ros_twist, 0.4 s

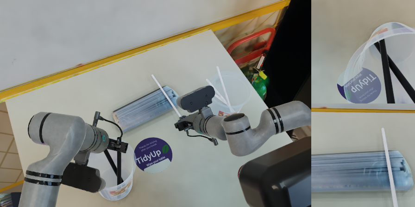R 439 -57 50, 61 5 -79, 9 -100 0, 4. L 385 169 162, 20 -35 -92, 67 73 -13, 10. Camera 7 233 973, 48 -22 -85, -41 -91 0

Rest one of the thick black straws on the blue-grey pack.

right_twist: {linear: {x: 0.000, y: -0.003, z: -0.001}, angular: {x: 0.00, y: 0.00, z: 0.00}}
right_gripper: {position: 0.003}
left_twist: {linear: {x: 0.001, y: 0.001, z: 0.001}, angular: {x: 0.00, y: 0.00, z: -0.01}}
left_gripper: {position: 0.006}
